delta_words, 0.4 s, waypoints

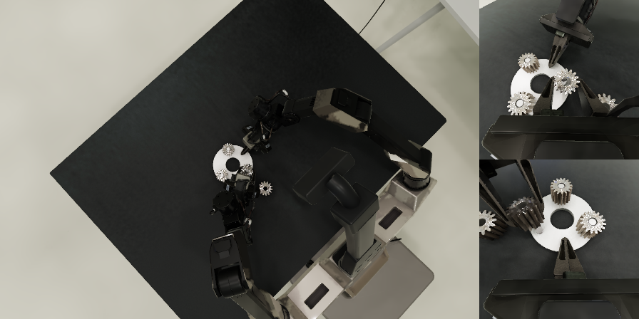R -5 1128 176, -59 56 -57, -70 0 72, 0. L 5 1090 108, 24 47 85, 96 0 -27, 43. Camera 1145, -2 99 13, 100 2 0

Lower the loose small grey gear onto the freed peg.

R right 1 down 4 tipright 1 L right 1 down 4 away 9 tipnear 3 tipleft 1 close 43
